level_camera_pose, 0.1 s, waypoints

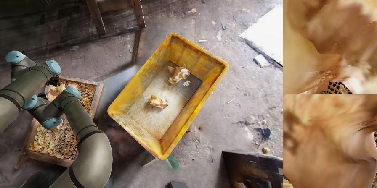R -619 853 125, -21 98 2, 91 19 38, 60. L -657 849 308, 2 99 -11, -96 -1 -27, 18. Camera 967, -6 96 26, 100 6 0
R345713281479598502591519538060 L336712327502599489404499473018

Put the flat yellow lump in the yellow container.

R350703281478598502590519539060 L342703326502599489404499471004
